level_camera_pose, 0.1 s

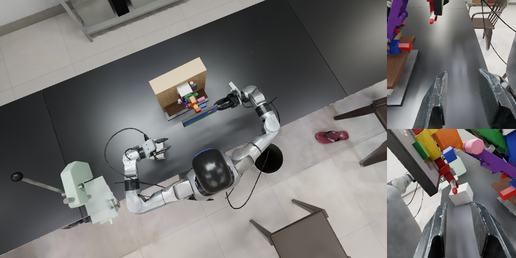R 100 976 322, -93 0 -37, -32 50 81, 24. L -123 990 156, 89 23 40, 42 -3 -91, 30. Camera 1189, -1 98 22, 100 1 0
R525744331407500463468550581024 L469747289589523540542497409030

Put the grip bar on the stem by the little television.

R526744329407501463468551580027 L469747289589524540542497409071
